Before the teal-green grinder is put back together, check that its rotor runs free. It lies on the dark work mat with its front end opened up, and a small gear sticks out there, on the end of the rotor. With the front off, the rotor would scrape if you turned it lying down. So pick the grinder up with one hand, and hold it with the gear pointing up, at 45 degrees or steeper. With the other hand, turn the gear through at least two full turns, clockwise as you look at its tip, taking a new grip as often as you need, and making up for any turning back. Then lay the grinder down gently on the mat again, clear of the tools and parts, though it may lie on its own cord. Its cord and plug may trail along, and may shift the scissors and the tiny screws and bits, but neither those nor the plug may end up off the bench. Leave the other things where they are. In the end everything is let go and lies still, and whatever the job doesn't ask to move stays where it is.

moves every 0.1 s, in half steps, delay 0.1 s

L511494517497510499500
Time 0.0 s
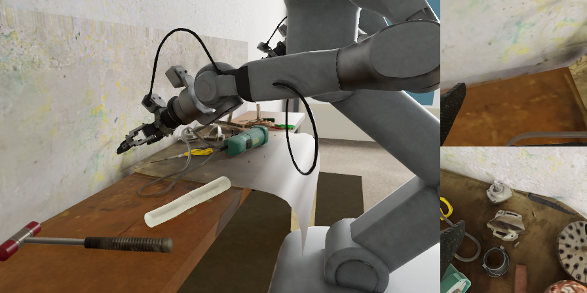C514 R522520605419558493491499600101e635496537 L445558461426556538547503588100e573502381

L523490536496518500500
L534482553494526500500
L543482563494530500500
L531482550496524500500
L534486551496524500500e457490468
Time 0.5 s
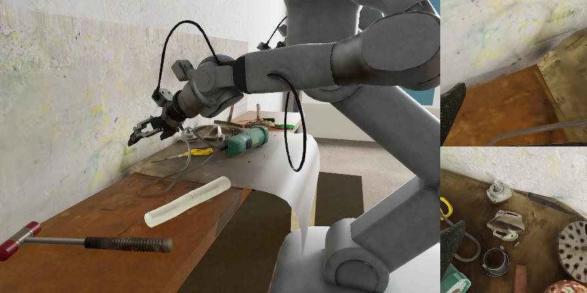C514 R522520605419558493491499600101e635496537 L452555471435559549564506577100e568501376

L539484558494528500500e447490465
L536486550494524500500
L534486553494524500500
L540488557493528499500
L536486550496526500500
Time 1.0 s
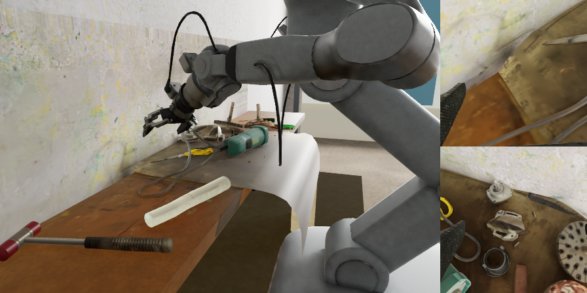C514 R522520605419558493491499600101e635496537 L462553483448563558579510560100e557499370

L536486550494524502500e444496484
L542490556494528500500e435498490
L539488553496526500500
L537490550494524500500
L544492555494526500500
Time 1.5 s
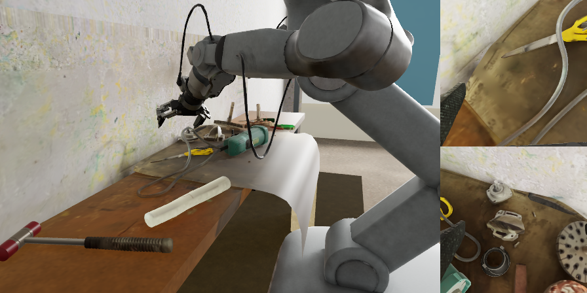C514 R522520605419558493491499600101e635496537 L470551494460565564589513543100e544499368

L542490554496524500500
L540492551494526500500e359462482
L543494554492528501500e319442485
L538498545491526504500
L544500549492528501500
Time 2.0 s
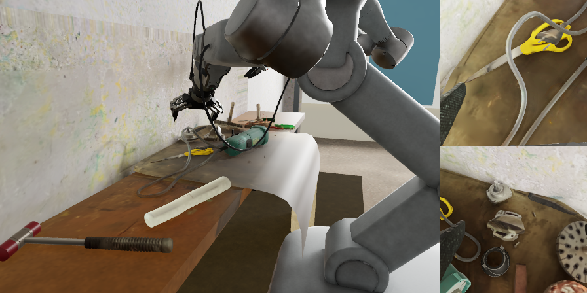C514 R522520605419558493491499600101e635496537 L481549506474569568596513523100e518493368

L545502553492528501500
L536500546493526503500
L541502548492526501500
L544502551492526501500
L539502549493526503500
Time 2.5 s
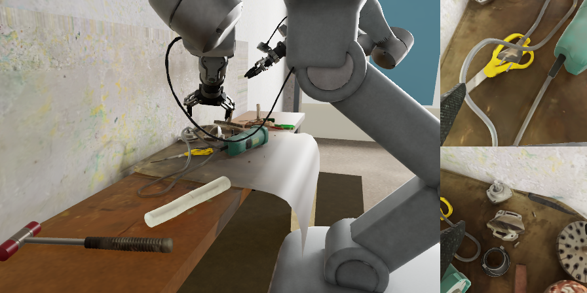C514 R522520605419558493491499600101e635496537 L493549520492573567599513498100e489484381

L541504548494526500500
L544506551494526500500
L544506549492524501500e433462585
L543506547492524501500e437460590
L540506551493526503500
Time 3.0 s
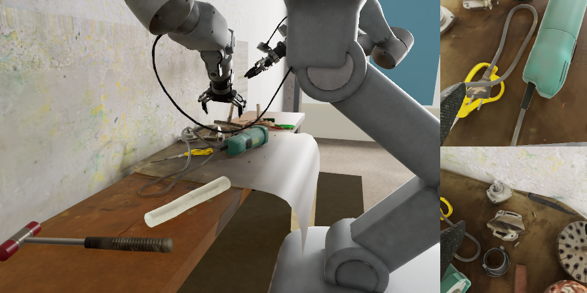C514 R522520605419558493491499600101e635496537 L504550531505577564597512478100e474477399

L541508548494526500500
L544508549494524500500
L542510550493524503500e468458602
L543508547494522500500e469450603
L518508529494514502500
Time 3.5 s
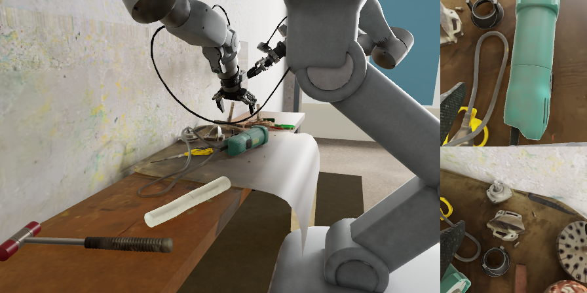C514 R522520605419558493491499600101e635496537 L517550545520580557589509455100e465470422

L513510521494512502500
L522508521496512502500
L521504526498512501500e488458561
L516506519498508501500e488450557
L502506514498508505500
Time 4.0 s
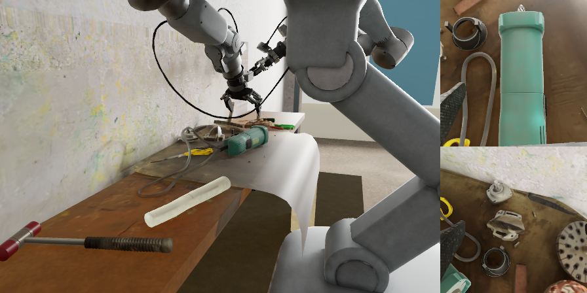C514 R522520605419558493491499600101e635496537 L522551551525581552584508446100e463463436

L506508509496506502500
L509504511498506501500
L509504511e498474533
L509502511498504501500e498470533
L503504507498506501500
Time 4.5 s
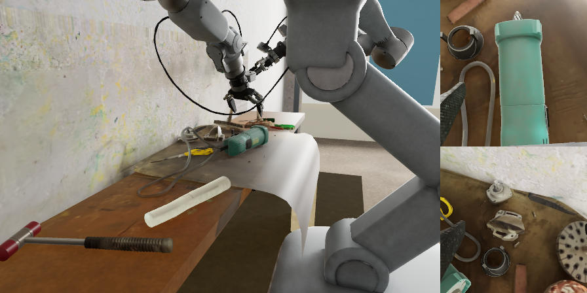C514 R522520605419558493491499600101e635496537 L525552553527582550582508443100e462458443

L500504504
L496504502
hold
hold
hold
L500530504499500503483
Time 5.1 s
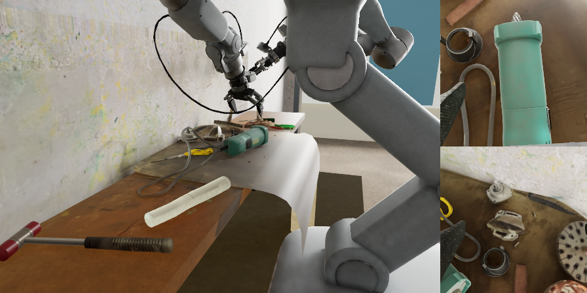C514 R522520605419558493491499600101e635496537 L525553554528582549580507441100e462457446

L500560506499498503483
L503550501500498500488
L500550500
L496550506
L500558500
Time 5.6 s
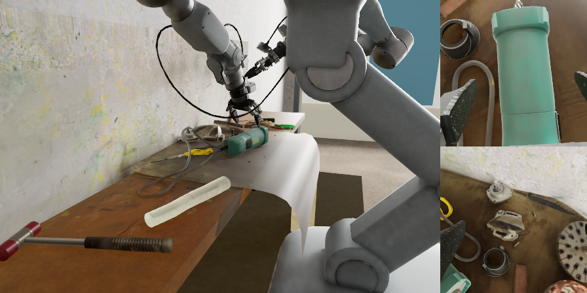C514 R522520605419558493491499600101e635496537 L525564555527582550581509441084e465462448

L500546500
L500534500e514532497
L500526500e512532493
L501522502
L499518503
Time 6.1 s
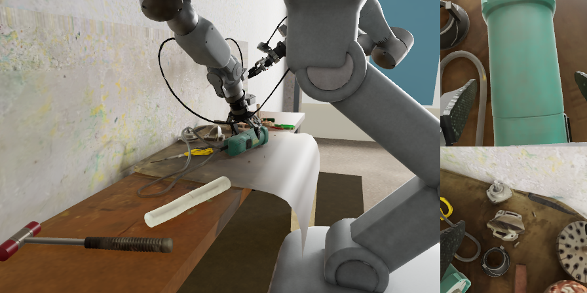C514 R522520605419558493491499600101e635496537 L525573555527582550581508441084e468468449

L499516503
L502516499
L502518499e510524492
L502518499e511528491
L500510500
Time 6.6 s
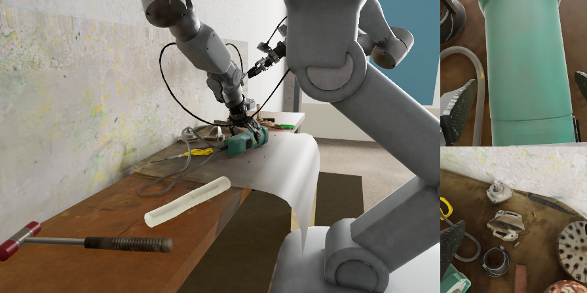C514 R522520605419558493491499600101e635496537 L525576556527582550580509441084e469471448

L498504501499498498460
L498500501499498498460
L500500500500498500460
L498500501500498500460
L498500501500498500460
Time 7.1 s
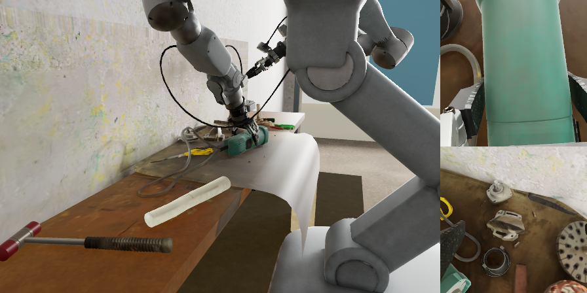C514 R522520605419558493491499600101e635496537 L525577556528582549581508442065e470473448

L498500501500498500460
hold
hold
hold
hold
R495492493502496499460 L500486500
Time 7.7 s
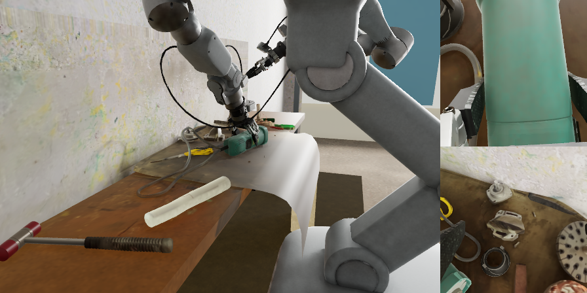C514 R522520605419558493491499600101e636495539 L525577556527582550581508442065e470473446

R491484489505492496460 L497472499502500499490
R483470474508484493460e531456546 L497456499514498498490
R479462463511478491469e539442558 L501442508524496497490
R475460450513474490481 L504426505534494493490
R469458439513472490490 L504416498537494491490e498520399
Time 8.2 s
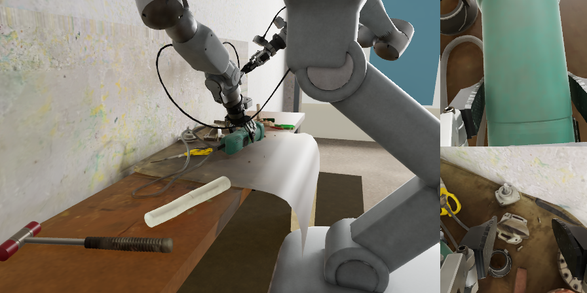C514 R517512598423563487477493597044e640488548 L521571553525576560584514447065e468473436

R467458436511472491500e514446568 L494416490538492493490e502518393
R468464437512472493500e515438569 L490420487536492492490
R480478450509480494500 L497432493528496495490
R477480449507482495500 L489434489526496496490
R472476442507478495500e495456558 L480428482533496495490
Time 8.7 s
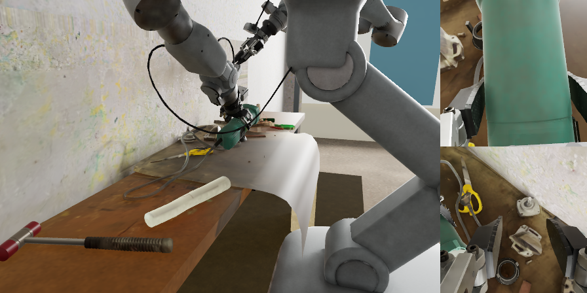C514 R510504584431569478458487590042e641477562 L517559547522559577588522458065e468474414

R473476444507478495500e494450561 L478434479528496495490e513498426
R479486448507482495500 L476444473524496497490e516498429
R477484444507482495500 L475438471528496495490
R474482441507480497500e478460557 L467432472528496495490
R472482442507478497500e475454560 L461440468526494496490
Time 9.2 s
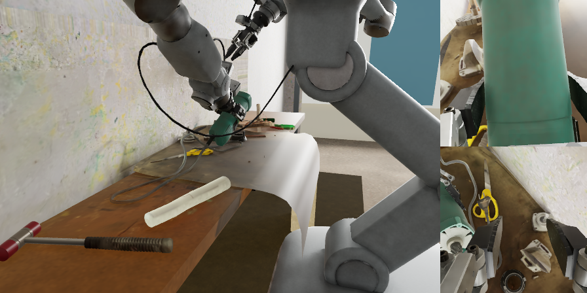C514 R504500572437572471444484581042e638470574 L509550538520544588590527467065e471473398

R476488441507478495500 L460442466527496498490
R476488441505480496500 L462446466525496498490
R475488439504480498500 L457452463523496497490
R474490437506478498500e456448557 L452456461523496497490e526494448
R475492439506478498500e453438560 L452456461522496500490e528496452
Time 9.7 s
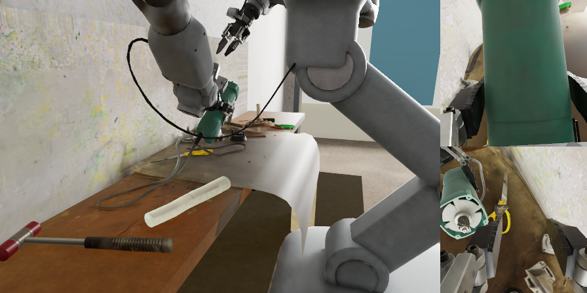C514 R498496557445575464430482569042e629460588 L498543527516527595593529476065e476469383

R478498440506478498500 L451460459522496500490
R478500440504480498500 L451460459521496498490
R478498440504480498500 L451462459521496498490
R480502439504478498500 L449464458519496499490
R480504439506476498500 L448466456520498501490e529506471
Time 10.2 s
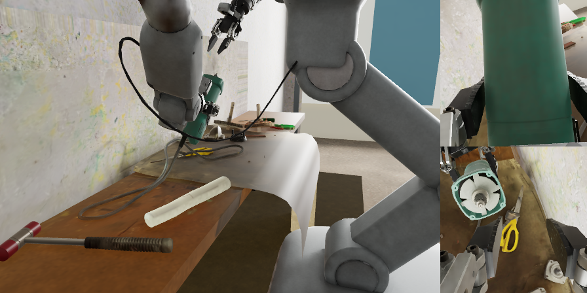C514 R492495541453577457419480555042e614444601 L487538514512514598594530484065e482468374

R479508444505478496500 L448468456520498501490e532512472
R477510444504478498500 L450470462517496500490
R479514448504480498500 L458472472513496501490
R486516456503482497500 L468472480513498501490
R491512473502488499500 L477472492511498500490
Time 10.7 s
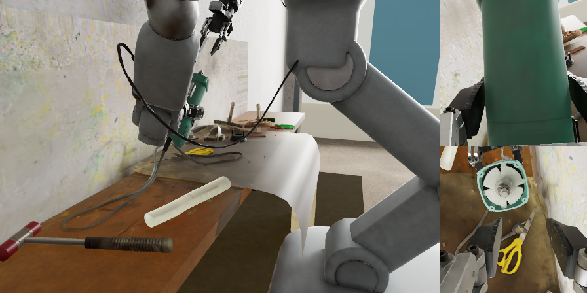C514 R486497525464579451409480536042e592422609 L477537503511505599594530488065e490471367

R492510480500490500500 L481472501509496501490
R491510478500490500500 L490472508507500501490
R490508480502492499500 L497474508507500501490
R493508483502492499500 L497474510507500501490e516516498
R494506485500494500500 L497474510508500503490e521520498
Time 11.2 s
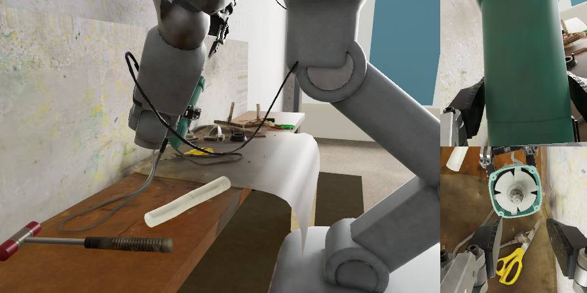C514 R485499520467580449406480528042e582415609 L475536502509504600595530490065e495474365

R494504490500496500500 L499478509505502502490
R494504491 L502484506
R494504491500496500500 L503490503
R495504489 L503496503e523520497
R496502491500496500500 Le526522496
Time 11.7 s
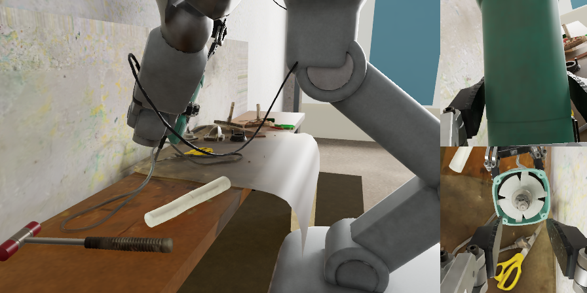C514 R484500517469580448405480525042e577413609 L474534503510501599594531490065e497476365

R498502494 L496498502
R497502499507478512500
R498500501516460524500
R499500503525436540500 Le523516497
R500500500531418550500 Le524520497
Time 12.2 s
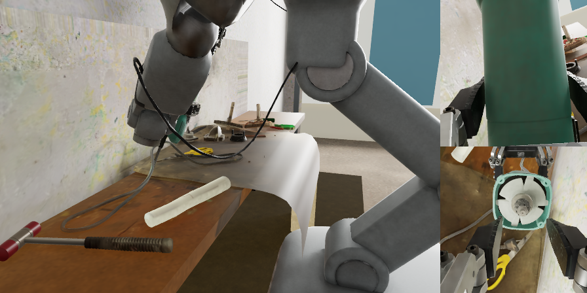C514 R484501516471580447406466501042e574411608 L474533503510501599594531490065e499478365

R501502502534414553500
R500500500534412553500
R501498497533412554500
R501498497533412554500 Le522516500
R503500497533412554500 Le523520499
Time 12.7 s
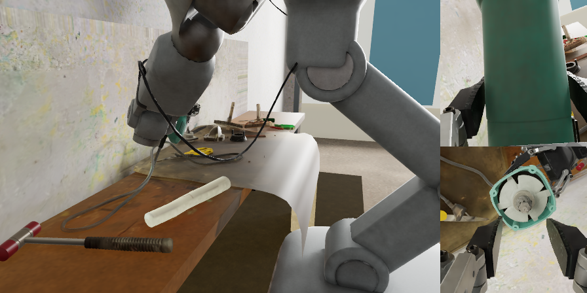C514 R486502517472582450463443427042e572410608 L474533503510501599594531490065e502480365

R502500495533412554500
R504498494532412552500
R506498493532412552500
R505500496533410554500 Le522516500
R507500495533406556500e504478494 Le524518501
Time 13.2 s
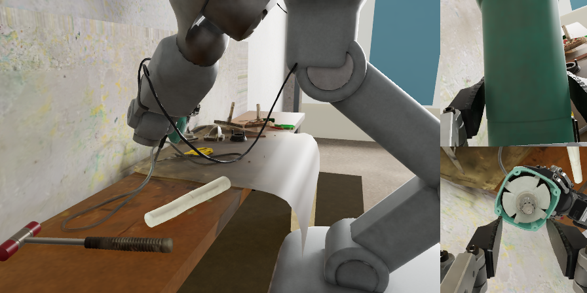C514 R485503519469582452557476422042e573412609 L474533503510501599594532490065e505482365

R508502499537398560500e501462491
R512504502543394563500e503462490
R514506503529430540500
R513506501514468514500 Le513510501
R506502500503492501500 Le513510501
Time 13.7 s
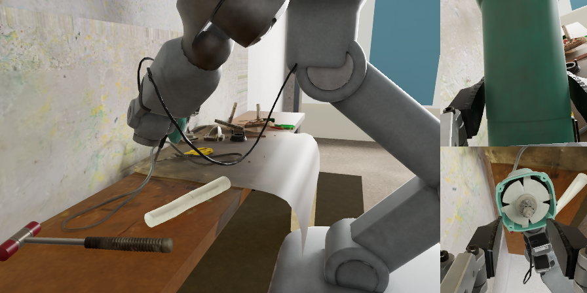C514 R485504521468582453593518468042e574409608 L474533503510501599594531490065e507484365

hold
hold
hold
hold
hold
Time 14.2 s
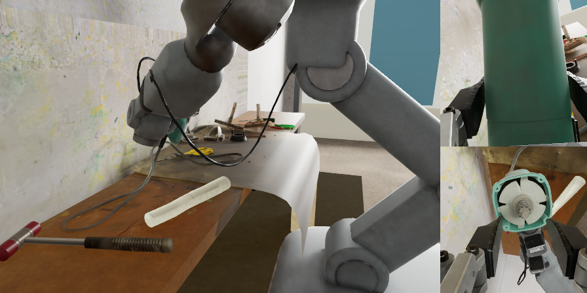C514 R485504520469582452593517469042e573408607 L474533503510501600594531490065e508485365

hold
hold
R494514491
R492526486
R497524486
R497518488500500500492
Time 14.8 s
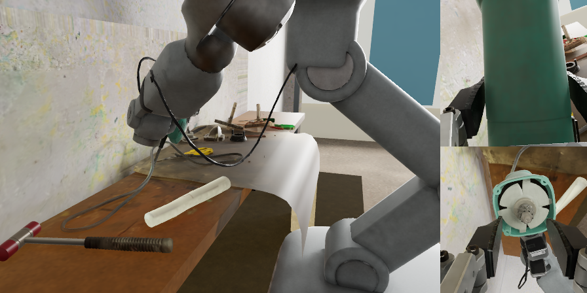C514 R484507519469582452593518469042e570408607 L474533503510501600594531490065e508485365

R493516488500500500492
R495516489500500500494
R494512491
R496510491
R497508493
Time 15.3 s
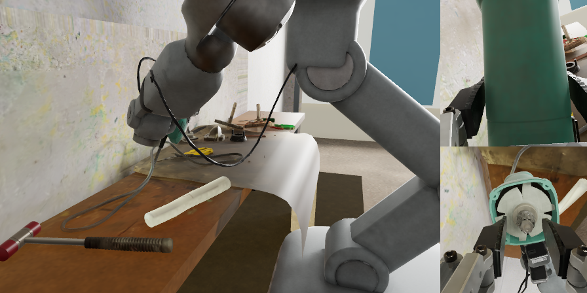C514 R483510517468582453593518469034e566408607 L474533503510501600594531490065e508485365

R497508493
R497508493
R497508493
R498506494499500498478
R498502496499500498478
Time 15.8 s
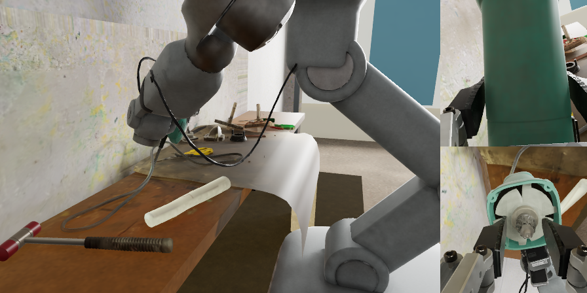C514 R482512516468582453593518469031e563408606 L474533503510501600594531490065e508485365

R499500498500500500484
R499500498500500500495
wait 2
R497500499494516491506
R499498498488534481500
R500498500482548471500
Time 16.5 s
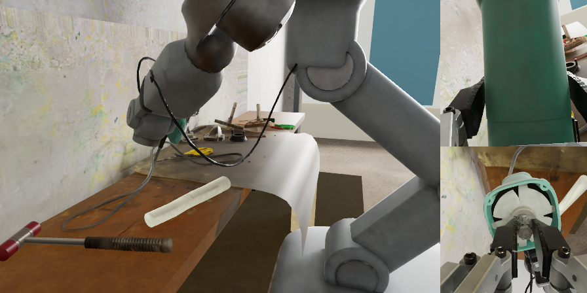C514 R482513515469582453591512461016e562408606 L474533503510501600594531490065e508485365

R498498501478556466500
R497498499476562462500e495494498
R497498499476564462500e491486495
R496498502477564460500
R496498502475566459500
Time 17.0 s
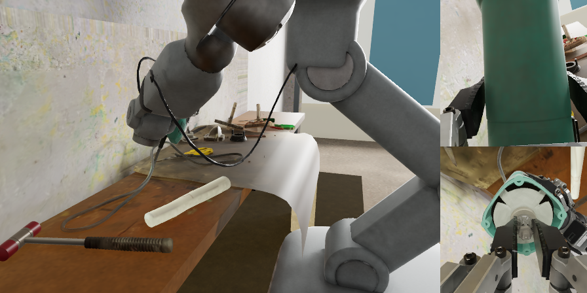C514 R484512513471583452548469418016e561409606 L474533503510501600594531490065e508485365

R494500502475568460500
R494500502475570460500
R495500504475568459500e498492496
R495500504475568459500e499494498
R496500506477568460500
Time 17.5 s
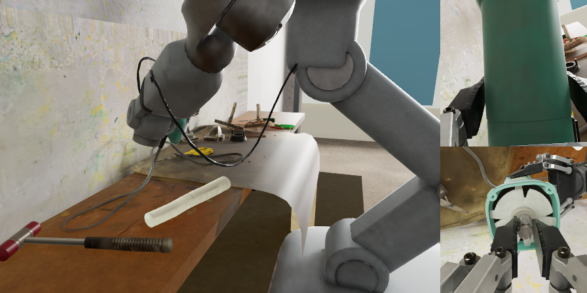C514 R484511511473582449476443421016e561409606 L474534503510501600595531490065e508485365

R496500506477568460500
R496500506475570459500
R494502507475570459500
R494502507475570459500
R496502506476568458500
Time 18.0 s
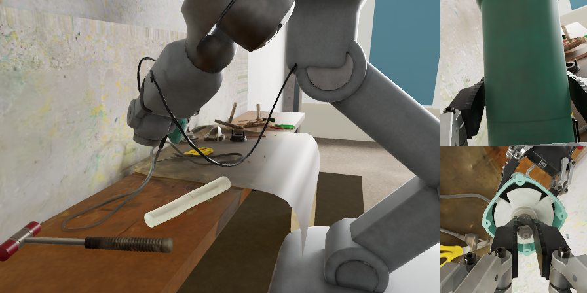C514 R482509510472580447418452469016e563411607 L474533503510501600594531490065e508485365

R497502508476568458500
R497504508476570458500
R496504506475570459500
R497502503475568459500e518530508
R499502503475568459500
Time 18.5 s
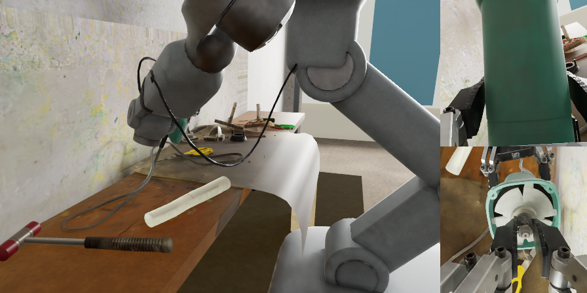C514 R480509511471579447407489535016e566416609 L475533503510501599594531490065e508485365

R499502503476570458500
R499502503476568458500
R501502502475568460500
R501502502475568460500e504488498
R503502501475568459500e496476495
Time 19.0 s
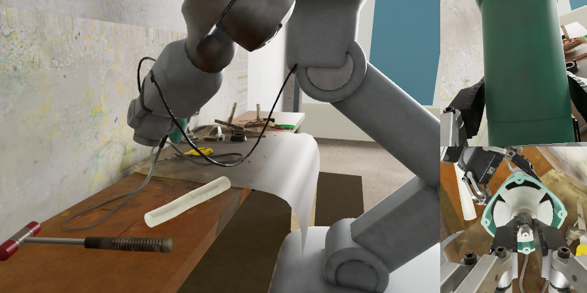C514 R478509513468579448445529578016e569420610 L475533503510501599594531490065e508485365

R503502501477564460500
R503502501477564460500
R503502501488536477500
R502502499498508494500
hold
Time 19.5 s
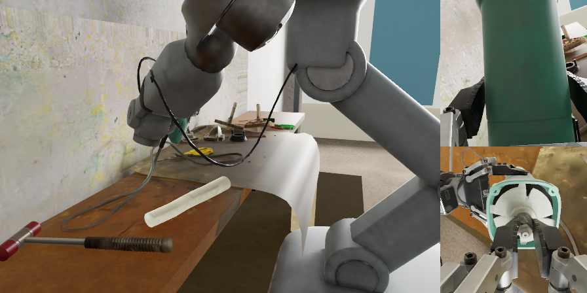C514 R478510514467579449497553585016e568417609 L475533503510501599594531490065e508485365

hold
R502500499500500500532
R502500499500500500532
R502500499500500500524
R501502502500500500507
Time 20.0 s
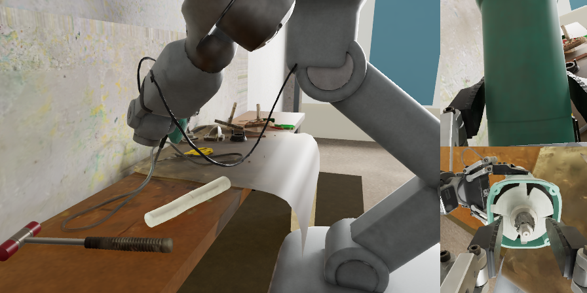C514 R478510514467579449496553585046e568417609 L475533503510501599594531490065e508485365

hold
hold
hold
R500500500511470517500
R500500500523442536500
R498500501530424548500
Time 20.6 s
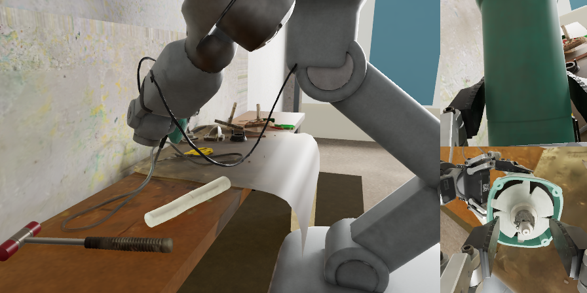C514 R478510514467579449472543585047e568417609 L474533503510501599594531490065e508485365

R500498500533412554500
R501500502535408555500e481462490
R499502503537404558500e475450486
R502502506539404558500
R500502506539406558500
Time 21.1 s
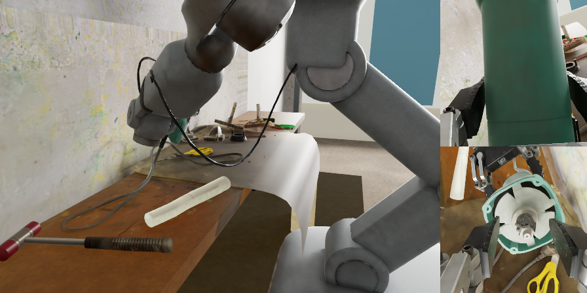C514 R480509511470579447407489536047e564411607 L474533503510501599594531490065e508485365

R499500503536408557500
R499500503535410555500
R499500503535410555500
R499498503535410555500e491492495
R498498501533410556500e496500500
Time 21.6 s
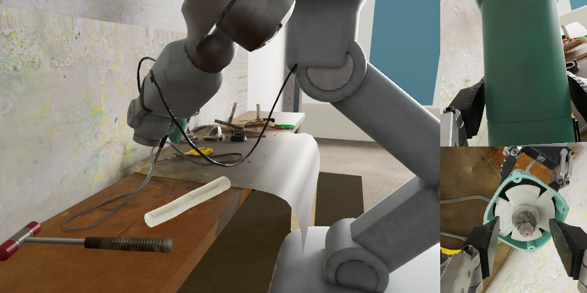C514 R483510512472582449434446449047e560405605 L474533503510501599594531490065e508485365

R497496497533410556500
R500498496533410556500
R502496495533408556500
R502498495533408556500
R502498495533410556500
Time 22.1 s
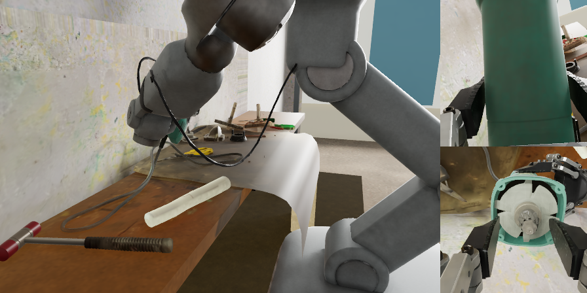C514 R483512514471583452516455412047e560405605 L474533503510501599594531490065e508485365

R504498494533408554500
R506498493533406556500
R506500498536406557500
R507500497537404558500e495468487
R507500497522440534500
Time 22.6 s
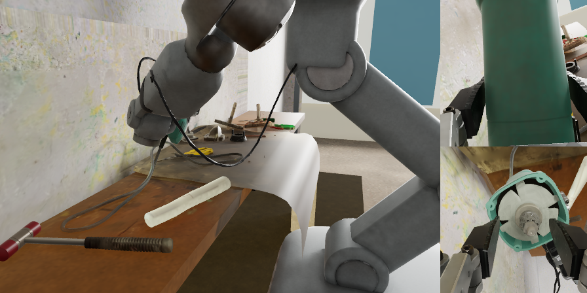C514 R481512515468582453588507453047e561405605 L474533503510501599594531490065e508485365

R508502499507482508500
hold
hold
hold
R500500500500500500465
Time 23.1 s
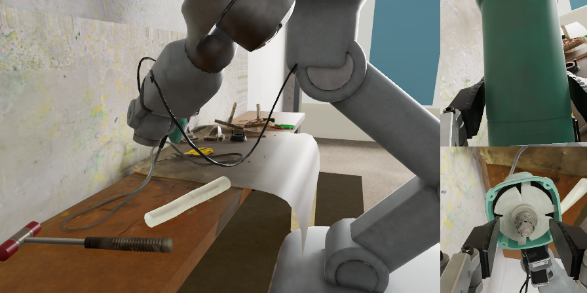C514 R482513515468582453593518469047e560401604 L474533503510501599594531490065e508485365

R500500500500500500465
R500500500500500500474
R500498500500500500492
hold
hold
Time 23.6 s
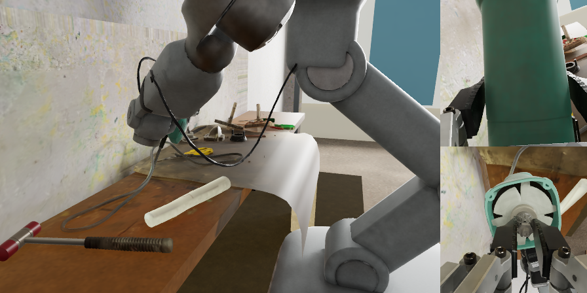C514 R482512515468582453593518469017e560402604 L474533503510501600594531490065e508485365

hold
R500500500494516490506
R500500500487532479500
R500500500482548471500
R500500500477558464500
R500500500476562462500
R498500501475564460500e496502500
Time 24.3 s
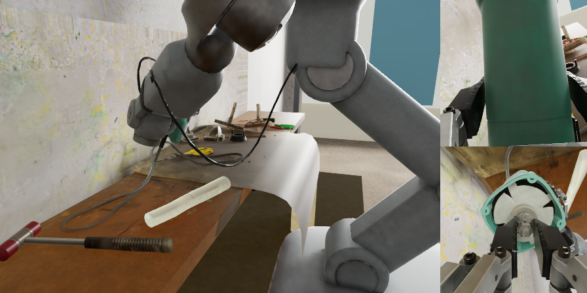C514 R483512515470583452575490435017e561404605 L474533503510501599594531490065e508485365

R498500501475566459500e492494497
R498500501475566459500
R498500501475566459500
R498500501475568459500
R498502501476568458500
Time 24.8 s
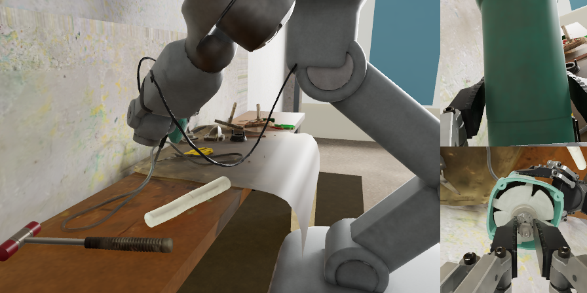C514 R484511513472582451514452413017e560405605 L474533503510501599594531490065e508485365

R498502501476568458500
R499502503475568459500
R499502503475568459500
R499502503475568459500
R500502504475568459500
